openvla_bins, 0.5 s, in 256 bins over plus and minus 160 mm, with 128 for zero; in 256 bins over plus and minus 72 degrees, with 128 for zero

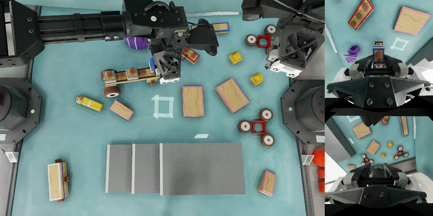R 245 -117 473, -1 22 98, 36 -91 20, 46. L -14 -122 613, -20 21 96, 23 96 -16, 31. Camera 668, 1 -21 -98

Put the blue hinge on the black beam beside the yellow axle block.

128 128 128 128 128 128 180 126 131 133 128 129 131 0
